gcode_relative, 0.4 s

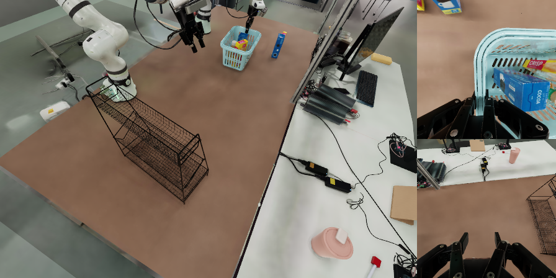R 440 -375 383, 54 -7 -84, -13 -99 0, 58. L 452 384 180, -3 -8 -100, 5 -100 8, 19. Camera 860 -1146 865, -22 54 -81, 88 47 7

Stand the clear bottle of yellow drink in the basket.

T1 G91 G1 X-0.4 Y-0.4 Z0.6 A0.0 B0.0 C0.0 S58.3
T2 G91 G1 X-9.5 Y85.2 Z-0.3 A0.2 B-0.2 C0.5 S0.0
